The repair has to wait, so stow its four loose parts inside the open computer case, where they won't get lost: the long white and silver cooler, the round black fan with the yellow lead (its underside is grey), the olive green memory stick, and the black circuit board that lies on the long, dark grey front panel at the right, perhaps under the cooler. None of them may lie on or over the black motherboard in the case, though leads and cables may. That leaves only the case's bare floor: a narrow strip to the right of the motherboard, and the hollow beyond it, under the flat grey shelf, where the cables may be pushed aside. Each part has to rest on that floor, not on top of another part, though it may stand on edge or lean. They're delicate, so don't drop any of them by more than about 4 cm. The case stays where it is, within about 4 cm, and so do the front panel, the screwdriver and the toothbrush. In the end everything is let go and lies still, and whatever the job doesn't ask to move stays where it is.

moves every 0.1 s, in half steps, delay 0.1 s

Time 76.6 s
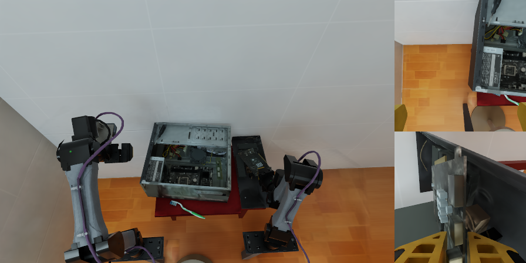C555 R575752370482551584516586451008 L423670348499587549600498504093

R479478486488496505492
R478496478478496504500
R479494482478496504500
R479482492482496505500
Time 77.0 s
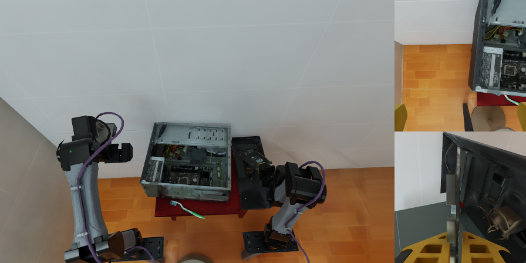C555 R573745371483551584515586451003 L423670348499587549600498504093

R478470500486496503497
R478458502492496503497
R482448503496496504497
R488438505
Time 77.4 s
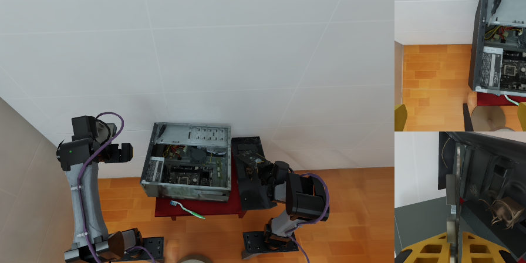C555 R571743370481558579515582444003 L423670348499587549600498504093

R491428509
R493418514508498501497
R493414516510500501497
R495430516510500501497
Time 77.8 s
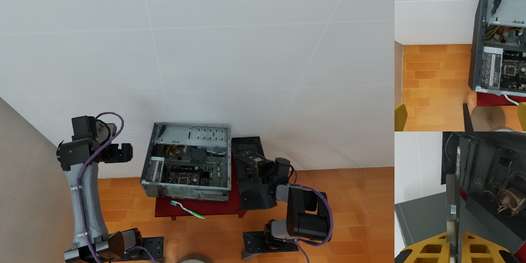C555 R570735370480559578515580443003 L423670348499587549600498504093

R495448514510500501497
R497462514510500501497
R497460516512500501497
R499454520516500501497
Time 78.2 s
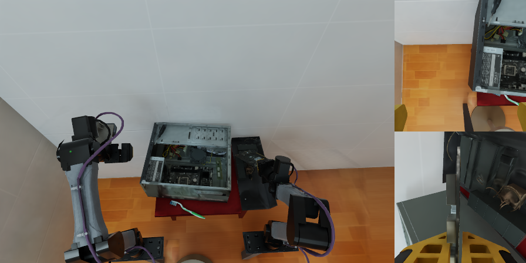C555 R569735369480562576515579440003 L423670348499587549600498504093

R498452522518498501497
R498454522516498499497
R499462518514498499497
R499478512510500501497
